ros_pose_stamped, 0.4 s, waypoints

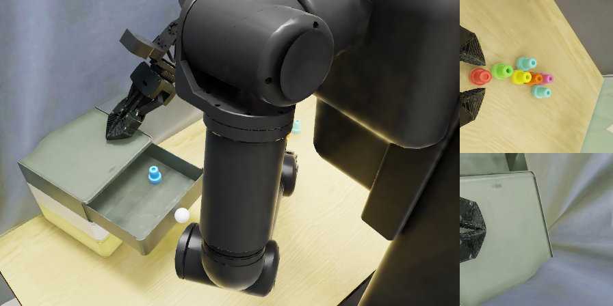R 396 231 224, 8 80 -60, 100 -9 0, 0. L 223 -104 44, 41 -58 -71, -82 -58 0, 30. Camera -260 492 972, 47 -43 -77, -67 -74 0
right_pose: {position: {x: 0.3959, y: 0.2311, z: 0.2245}, orientation: {x: -0.660, y: -0.602, z: -0.333, w: 0.301}}
right_gripper: {position: 0.0000}
left_pose: {position: {x: 0.2233, y: -0.1035, z: 0.0445}, orientation: {x: 0.821, y: -0.425, z: 0.340, w: 0.176}}
left_gripper: {position: 0.0304}

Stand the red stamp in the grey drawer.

right_pose: {position: {x: 0.3959, y: 0.2311, z: 0.2245}, orientation: {x: -0.663, y: -0.603, z: -0.329, w: 0.297}}
left_pose: {position: {x: 0.2298, y: -0.1130, z: 0.0316}, orientation: {x: 0.822, y: -0.421, z: 0.340, w: 0.177}}
left_gripper: {position: 0.0303}
